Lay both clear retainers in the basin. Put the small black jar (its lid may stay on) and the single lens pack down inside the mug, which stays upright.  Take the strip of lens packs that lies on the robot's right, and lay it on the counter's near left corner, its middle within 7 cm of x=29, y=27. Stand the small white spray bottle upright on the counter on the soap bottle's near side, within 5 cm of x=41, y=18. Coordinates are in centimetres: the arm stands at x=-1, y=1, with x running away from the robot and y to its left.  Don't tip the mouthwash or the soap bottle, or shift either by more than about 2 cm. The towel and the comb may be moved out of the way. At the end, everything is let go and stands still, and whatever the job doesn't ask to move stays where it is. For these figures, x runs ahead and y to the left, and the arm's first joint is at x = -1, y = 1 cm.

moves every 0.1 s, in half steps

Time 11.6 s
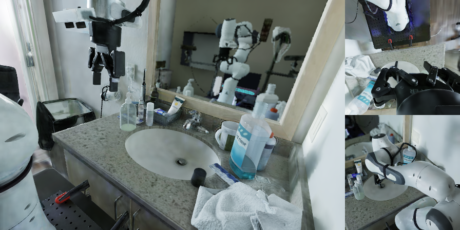C523 R453536369496599490425504565087e401466269

R525514505499516496479
R551528508501532490479
R576540512500544486482
R590548513500550482492
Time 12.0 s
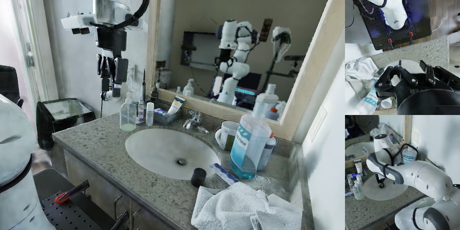C523 R459540369498600491434505575066e400465272

R597552514497554480500
R597552516497554480500
R595550516497556480500
R595550516497556480500
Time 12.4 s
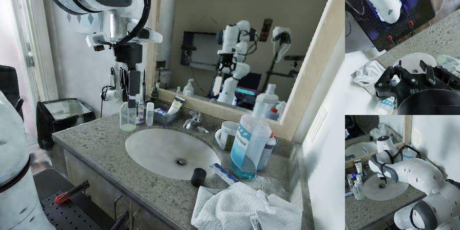C523 R472547371503600491457509590066e400461281

R595550514497556480500
R597550514497554480500
R597550514497554480500
R597550516497554480500
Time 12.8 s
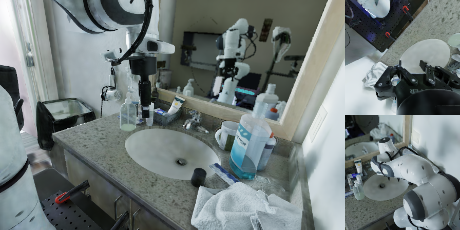C523 R484554373509599489484512598066e403457291

R597548518497554480500
R599546520497554480500
R600546522498554482500
R602548523498554482500
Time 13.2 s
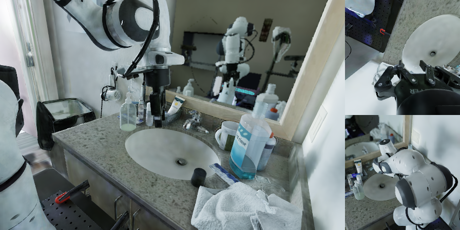C523 R497561374515598486512513598066e409454302

R577536520498540486500
R579536522498538488500
R584538524500540486500
R571528521500534488500
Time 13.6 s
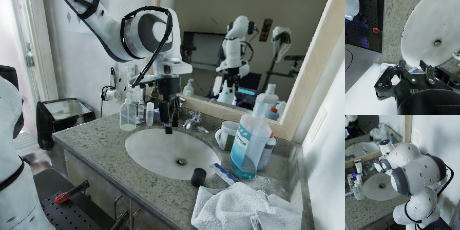C523 R507567375518597482532512594066e418452310

R577536520500536488500
R583540522500540486500
R575534521500534488500
R582540524500536488500
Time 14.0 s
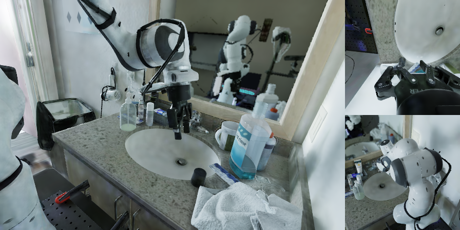C523 R516572376520596478549510587066e428452316

R588544525500538488500
R580538524500534488500
R586544525502536488500
R590546525502538488500
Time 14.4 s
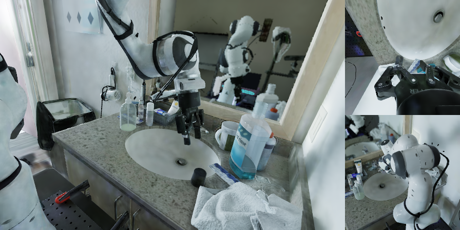C523 R526577378521594474564507577066e440454321

R581540522502534488500
R585548519500534488500
R591552515500534488500
R590554511501532490500
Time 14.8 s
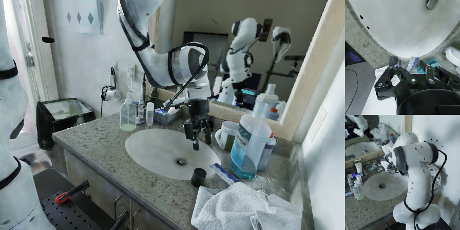C523 R535582380522593472574503567066e450457325

R583560502499524492500
R570560497499516494500
R558556495499508496500
R550548496501506496500
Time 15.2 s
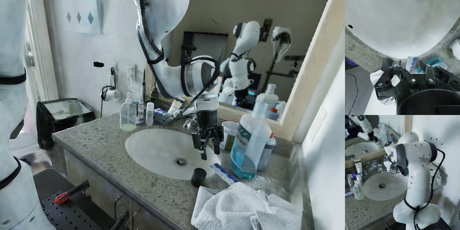C523 R544592378521593469580502559066e461463329

R542538499
R534530500
R528524500
R522516501
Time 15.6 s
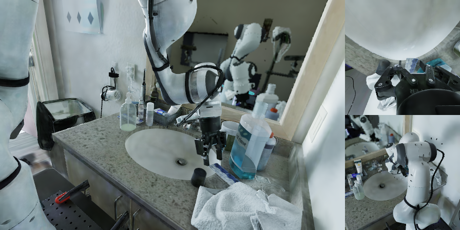C523 R547596377520593469581502558066e464465330

R520514501
R520514499
R520514499
R520516499
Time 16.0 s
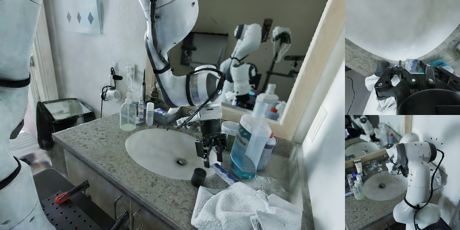C523 R547598377521593469581501558066e465466331

R522518499
R520516499
R520512501
R518508502
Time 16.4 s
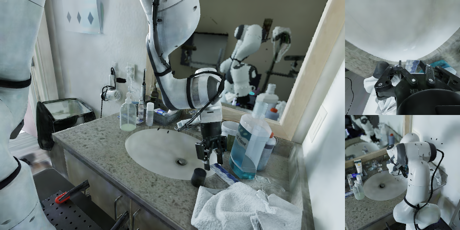C523 R548600376520593469581502558066e467467331

R517504504
R517502504
R517502504
R517502504
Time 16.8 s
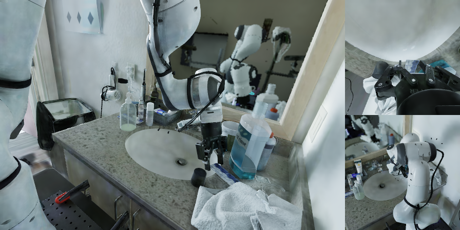C523 R548600377521593469581501558066e467467331

R512502502
R508502501
R504502501
hold
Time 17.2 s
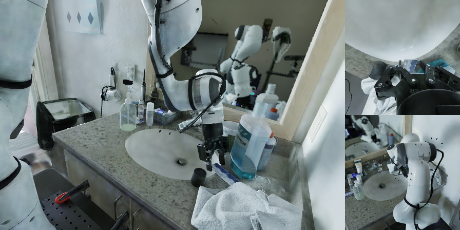C523 R550601377522593470581500558066e468467331

hold
hold
hold
hold
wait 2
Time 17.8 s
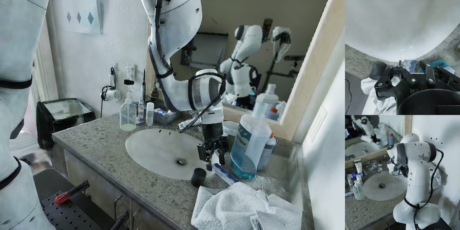C523 R550601377522593470581499558066e468467331

R500498498498500500460
R498498498498500500460
R498498500498500500460
R498500498498500502460
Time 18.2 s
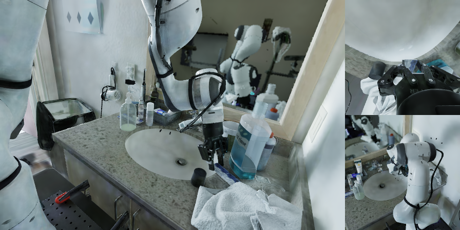C523 R550600377523593470581499558047e467467332

R495502495498500502460
R495502495498500502460
R495502495498500502460
R495502495
R495502495
R495500495
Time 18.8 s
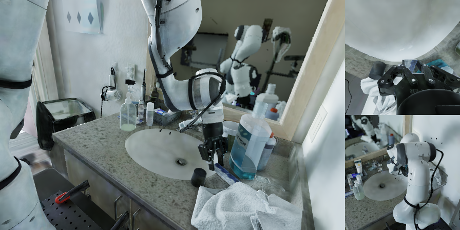C523 R550600377523593470581499558047e467467332

R496502497
R496502497
R496502499
R496502499
R496502499
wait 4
R459476511500486502490
R422452524500472502490
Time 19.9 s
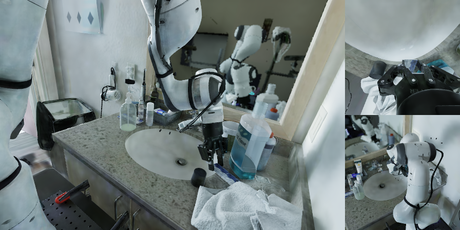C523 R550600377522593469581500559047e467467332

R399440531500466500490
R389432534504464498490
R395430530506466497490
R424444518506474497490
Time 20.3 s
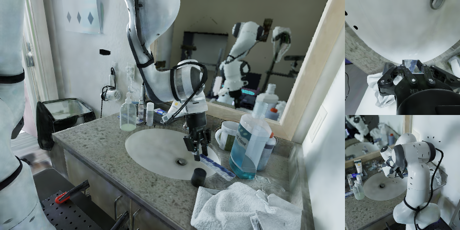C523 R534594382526592471569503572047e457461330

R427450515508476497490
R424454518508474497490
R412454523508470499490
R430460521508476499490
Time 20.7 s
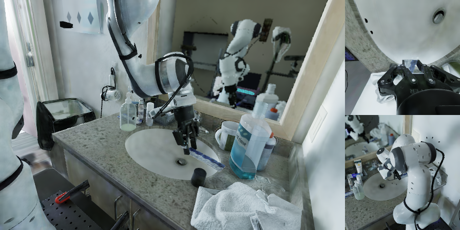C523 R524590384529592474560504580047e448457327

R426460520508476497490
R422464518508476497490
R410466520508474497490
R427470515508478497490
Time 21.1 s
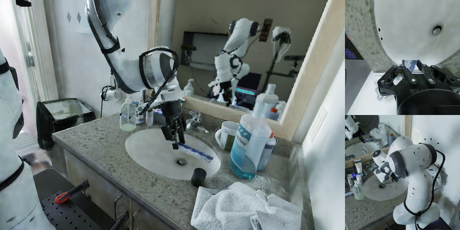C523 R513587387531592478551504586046e439454324

R423472514508478497490
R419476512508478497490
R409480514508478497490
R427480511508482497490
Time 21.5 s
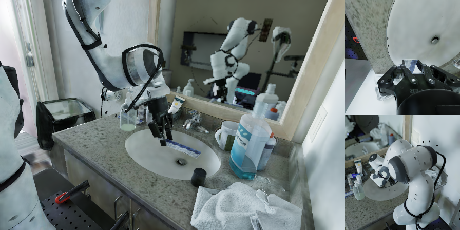C523 R503586388532592480544504590046e432453321

R425482510510482497490
R423484510510482497490
R411488511508480497490
R429488509508484497490
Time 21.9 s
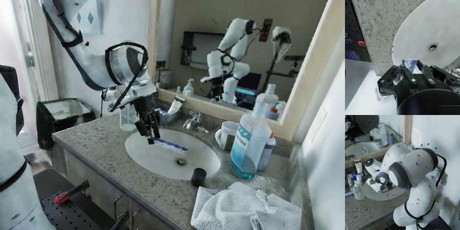C523 R491586389534593483537504593046e425452318

R427486509508482497490
R425488510510482497490
R413490513510480497490
R431488511508484497490
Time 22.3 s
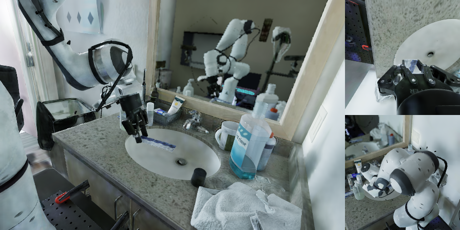C523 R477586390535593486528504596046e419452314

R429488511508482497490
R425490512508482497490
R413492515508480497490
R433492513508484497490
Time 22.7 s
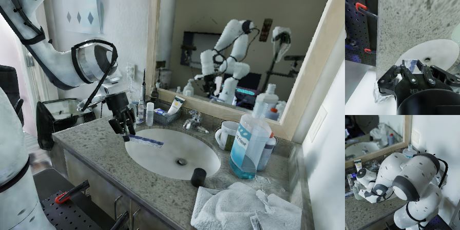C523 R466587391536593489520504598046e415452310

R431490513508482497490
R427492515508482497490
R413494517508478499490
R433492515508482499490
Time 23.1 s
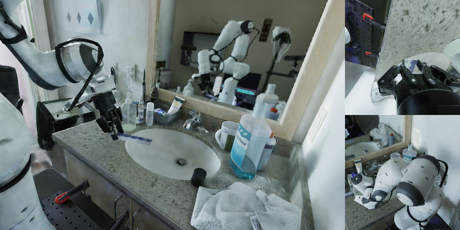C523 R454587393536593492511504599046e412453307

R432492517508482497490
R428494519508482497490
R414496523508478499490
R432496519508484499490
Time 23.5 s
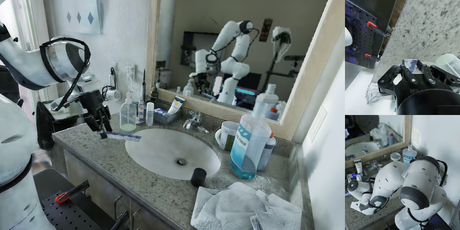C523 R443588394537593496501504600046e410453304

R430496521508484499490
R426498524508484499490
R413500527508480499490
R429498525508486499490
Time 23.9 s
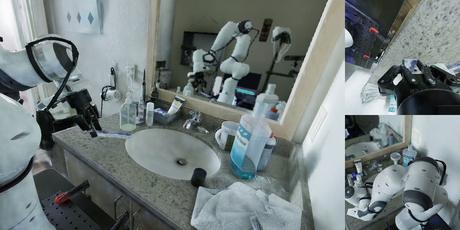C523 R434588395538593499493504600046e409454303

R423500530508484501490
R417502533508484503490
R404504536506480503490
R419504532506486503490
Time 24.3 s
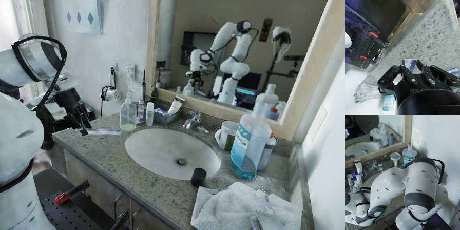C523 R422588398539592504482503598046e408454303

R415508533507486505490
R412510535507484505490
R406512538504482503490
R420512534506484503490
